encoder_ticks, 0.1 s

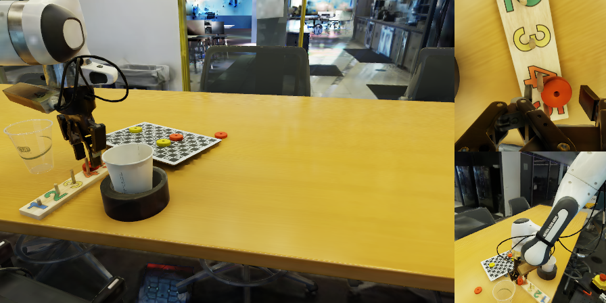R joints -3 12 21 -144 -10 154 38, 436 156 37, -2 1 -100, 22 98 1, 52. Camera -8 -364 349, 83 34 -44, 38 -93 -1
2017,2180,2282,410,1938,3805,2485,52

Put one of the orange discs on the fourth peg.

2033,2202,2264,428,1899,3817,2518,52
